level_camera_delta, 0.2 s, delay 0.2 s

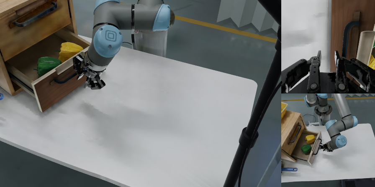R -199 829 833, -38 86 33, -65 -50 57, 36. Camera 929, 0 73 68, 100 0 0

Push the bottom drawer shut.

R472498524500500500501
